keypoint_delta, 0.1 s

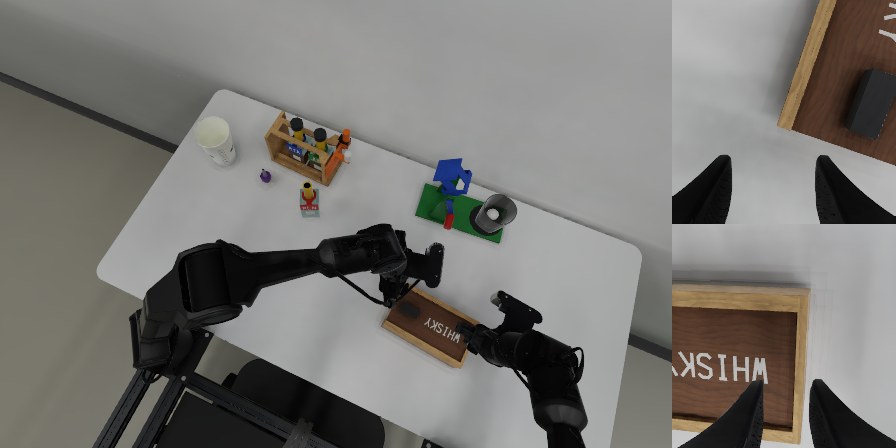R 277 766 31, -8 99 13, 87 13 -47, 23. L 133 759 161, 28 96 1, -20 7 -98, 40. Camera 869, 0 94 34, 100 0 0

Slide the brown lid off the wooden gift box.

R504503497494499499500500493 L510500481489500493501503481
